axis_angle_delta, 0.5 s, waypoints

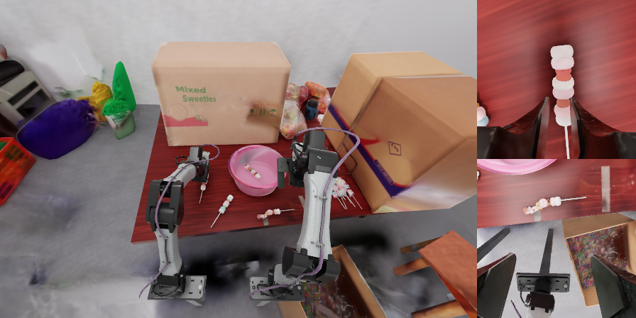R 282 -235 303, 47 1 -88, 0 -100 -2, 87. L 477 152 43, 52 -9 -85, -16 -99 0, 24. Camera -104 -23 889, 65 -1 -76, 1 -100 2

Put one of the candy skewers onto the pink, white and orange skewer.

right position: 0.0 0.0 0.0
left position: 1.4 8.0 4.7; rotation: 0.00 -0.28 0.96 12.6; gripper: 2.2
